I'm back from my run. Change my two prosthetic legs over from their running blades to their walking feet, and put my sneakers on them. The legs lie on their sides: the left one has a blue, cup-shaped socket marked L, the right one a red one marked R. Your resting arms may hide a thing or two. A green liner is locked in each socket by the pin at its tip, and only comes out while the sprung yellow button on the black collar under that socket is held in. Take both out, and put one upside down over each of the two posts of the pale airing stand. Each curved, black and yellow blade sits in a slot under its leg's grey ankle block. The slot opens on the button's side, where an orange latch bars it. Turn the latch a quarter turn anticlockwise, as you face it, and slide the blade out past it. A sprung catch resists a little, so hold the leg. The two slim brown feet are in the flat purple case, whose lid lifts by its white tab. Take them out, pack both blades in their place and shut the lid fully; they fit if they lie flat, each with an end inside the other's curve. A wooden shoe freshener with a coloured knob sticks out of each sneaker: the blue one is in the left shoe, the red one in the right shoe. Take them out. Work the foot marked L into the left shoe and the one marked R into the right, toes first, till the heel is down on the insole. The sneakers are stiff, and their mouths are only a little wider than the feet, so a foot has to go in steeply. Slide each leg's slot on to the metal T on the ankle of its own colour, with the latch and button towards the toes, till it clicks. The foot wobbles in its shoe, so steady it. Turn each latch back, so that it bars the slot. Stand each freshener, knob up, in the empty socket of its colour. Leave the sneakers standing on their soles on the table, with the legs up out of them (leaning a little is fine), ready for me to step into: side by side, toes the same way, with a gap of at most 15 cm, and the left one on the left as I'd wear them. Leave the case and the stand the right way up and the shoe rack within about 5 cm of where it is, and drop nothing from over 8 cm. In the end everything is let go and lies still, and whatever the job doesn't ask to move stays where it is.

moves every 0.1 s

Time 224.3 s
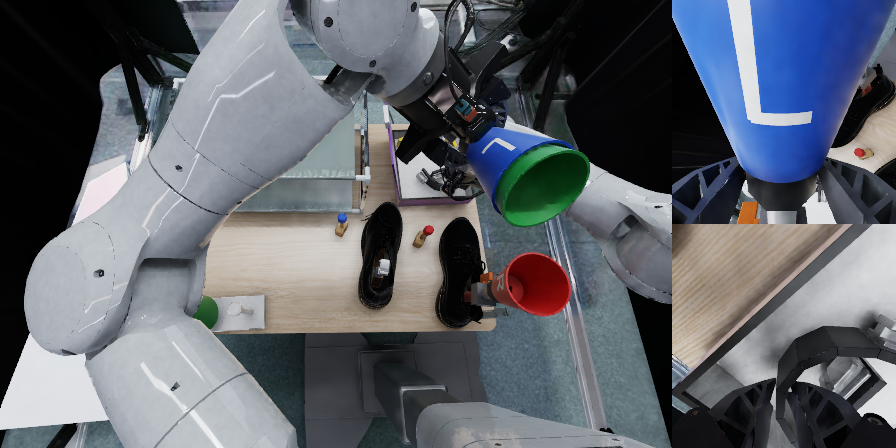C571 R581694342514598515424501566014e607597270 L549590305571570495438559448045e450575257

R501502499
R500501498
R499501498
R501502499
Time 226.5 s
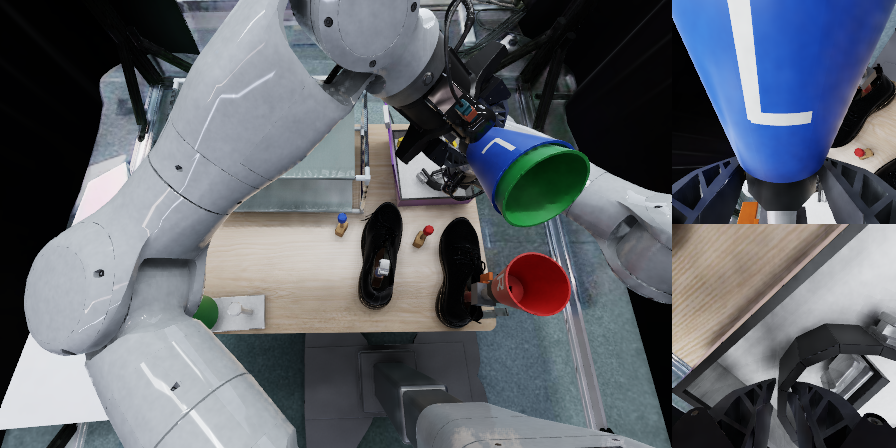C571 R581694342514598515425501566014e607597270 L549590305571570495438559448045e450575257

R499501498
R499501498
R500502499
R501502499
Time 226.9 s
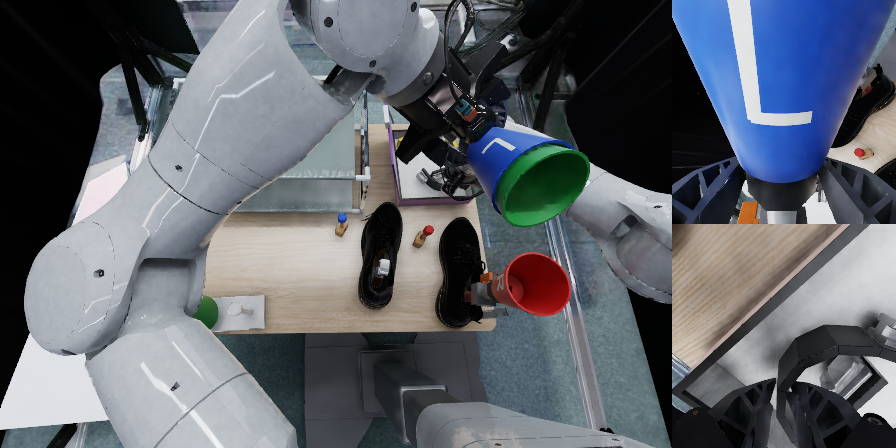C571 R581694342514598515425501566014e607597270 L549590305571570495438559448045e450575257

R500501499
R499501498
R499501498
R500501498
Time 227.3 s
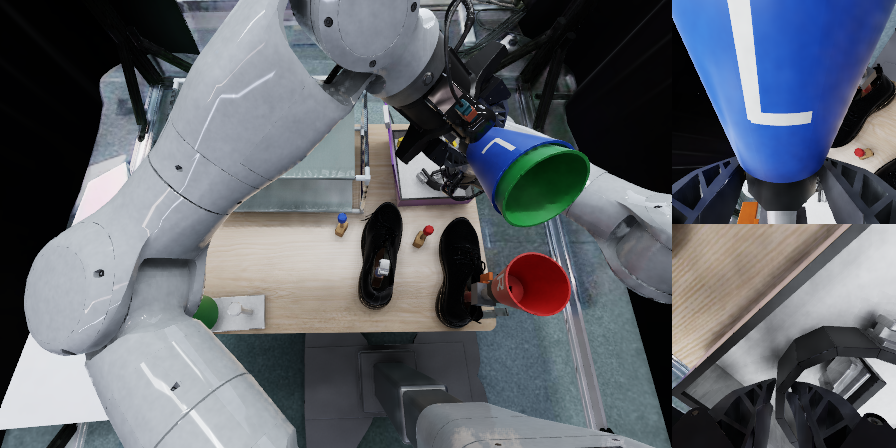C571 R581694342514598515424500565014e607597270 L549590305571570495438559448045e450575257

R501502499
R501502499
R501501499
R500501498
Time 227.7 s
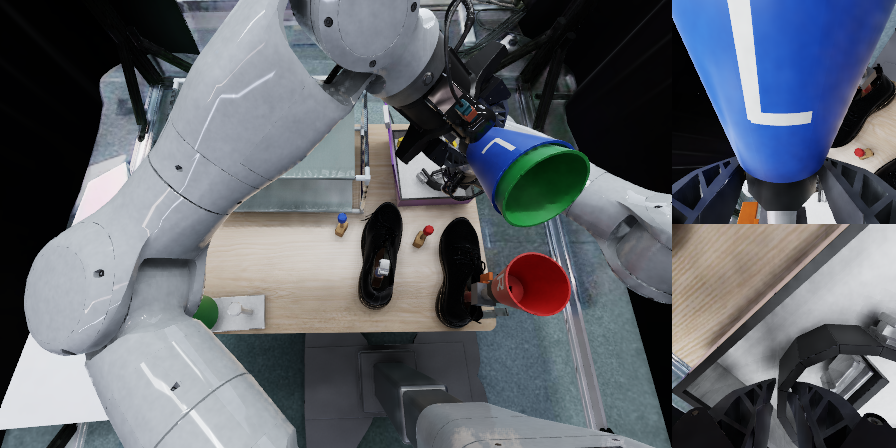C571 R581694342514598515425501566014e607597270 L549590305571570495438559448045e450575257

R499501498
R500502499
R501502499
hold
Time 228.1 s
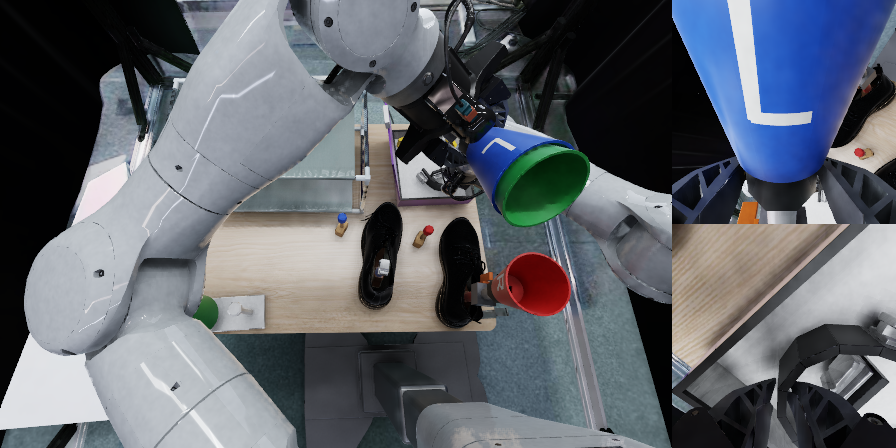C571 R581694342514598515425501566014e608597270 L549590305571570495438559448045e449575257

R499486498 L493511496
R498471498 L486522492
R497463501501499501500 L483528489
R498475501 L489519492
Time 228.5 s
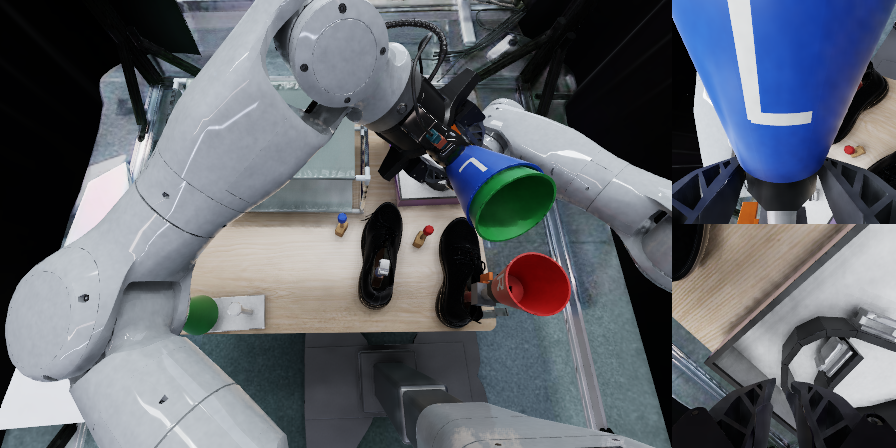C571 R581684341514598515424501565014e614593271 L544598302571570495438559448045e445577251

R497475502503495501500 L488520491e488497485
R495469503505492502500 L485525489e485498479
R494465505506491502500 L481530488
R493469504507490502500 L483530487
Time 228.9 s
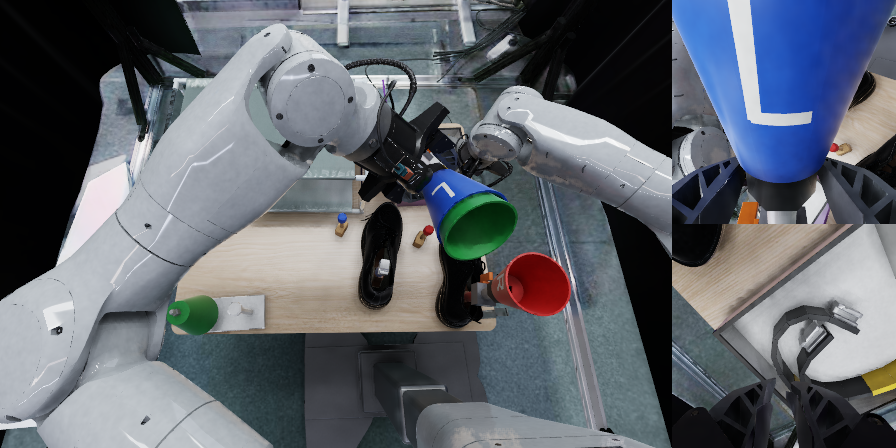C571 R578672343510597523417495556014e622588270 L538607299571570496438559448045e439577244

R491472504507489502500 L482531487
R491475503506489502500 L482530487
R488476503507489501525 L482530487
R485477502508489500525 L482530487
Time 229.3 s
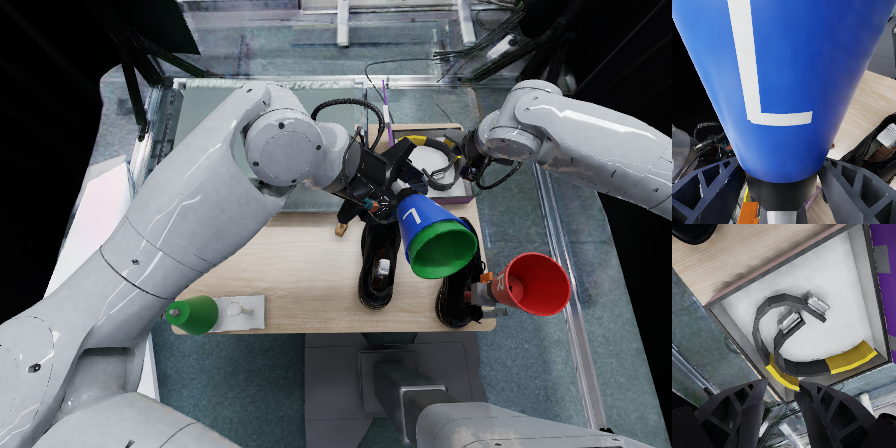C571 R574662344504594534410489542032e627584269 L530619295571570496438559448045e435578235

R484479501508489499514 L483529487
R482482500508490499500 L483529486
R479483500508490498500 L482530486
R478484499507490498500 L482530486
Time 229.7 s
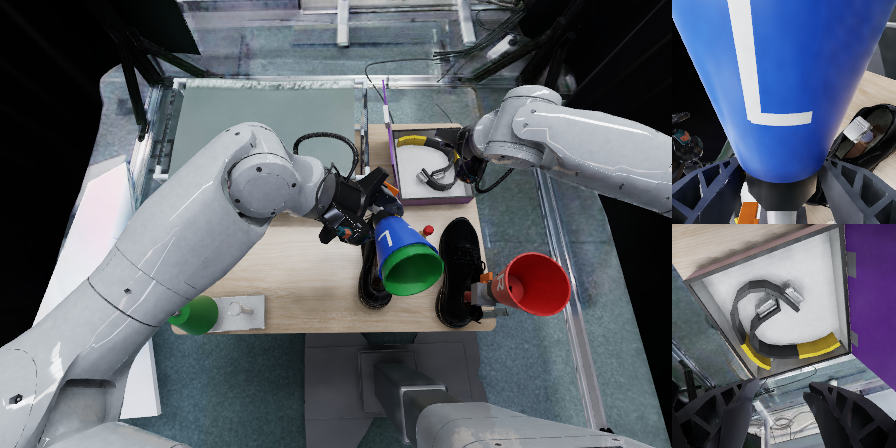C571 R567654345501589546405487527039e628582270 L523631290571570496438559448045e432578228

R473483499508489497500 L491517491
R469482499510487496500 L497506496
R475487498507490498500
R475489498507491498500
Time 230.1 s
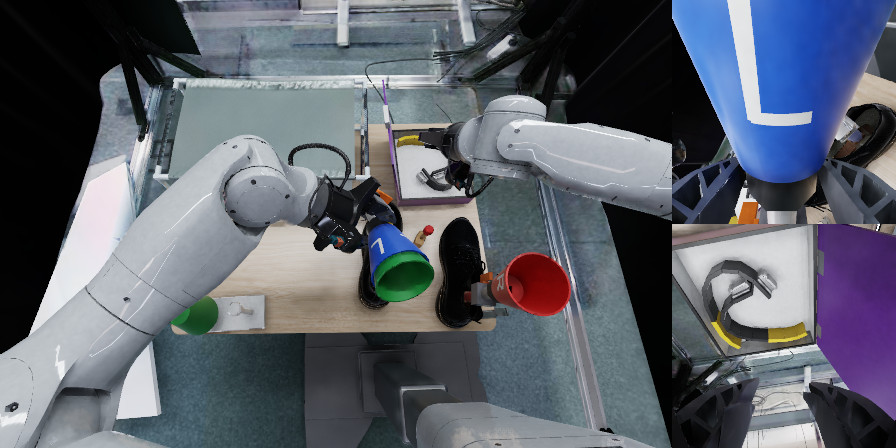C571 R556647346497583556401489511039e626580271 L521633289571570495438559448045e431578226

R470486499509489496500
R473490497507491497500
R475489498508490497500e491502503
R471486500510488496500
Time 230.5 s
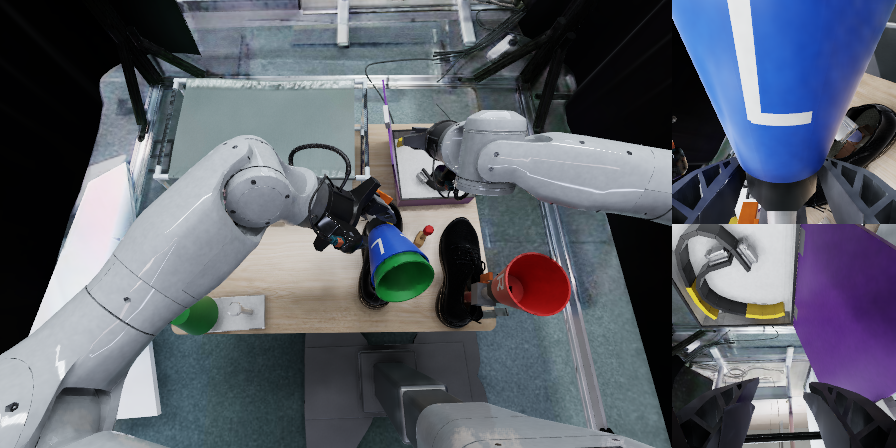C571 R546642346493575566400495495039e622579273 L521634289571570495438559448045e431578226

R476492497505491498500
R479492498505491498500
R479489500507490497500
R478490498507490497500
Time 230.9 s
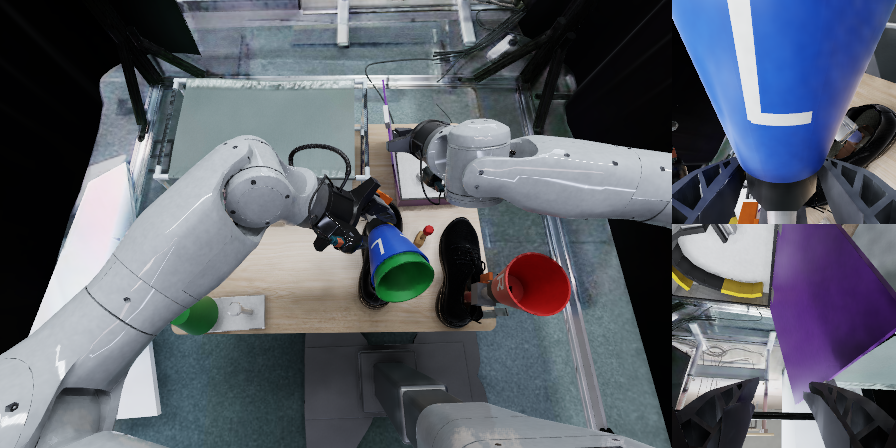C571 R537637346486569572402500482039e619578274 L521634288571570495438559448045e431578226

R488495499504495499500
R491497499503496499500
R489495499503495499500
R488495498503495499500
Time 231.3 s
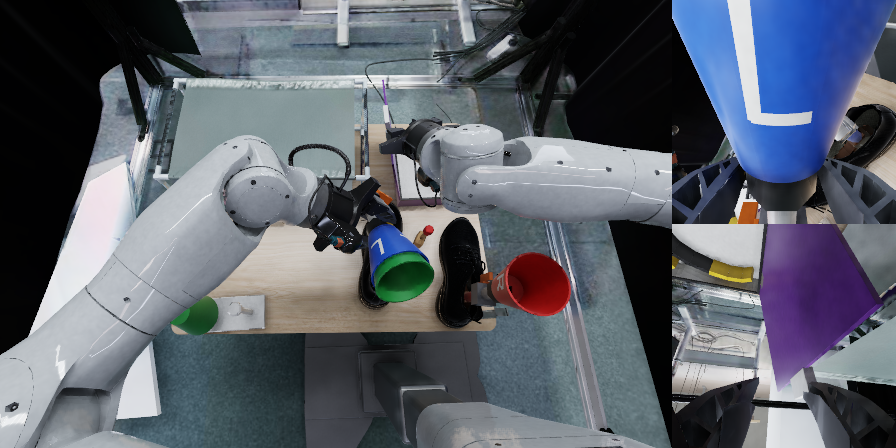C571 R532635346483565574403502475039e617577275 L521634288571570495438559448045e431578226

R491496499503496499500
R493498499502496499500
R494498499502497499500
R494498499502497499500
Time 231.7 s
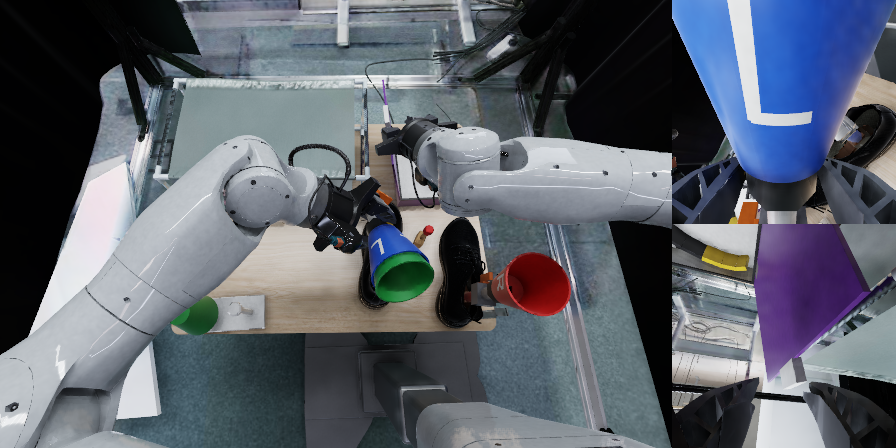C571 R530634347480562576404504471039e616577275 L521634288571570495438559448045e431578226

R494498499501497499500
R495498499501498499500
R496498499
R498500499
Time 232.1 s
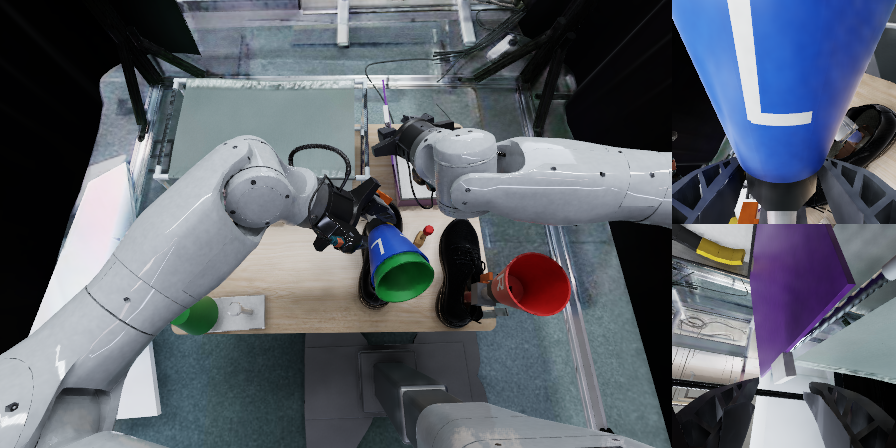C571 R528633346479561576405506469039e615576275 L521634288571570495438559448045e431578226

hold
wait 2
R497509510
R494517520
R495520521
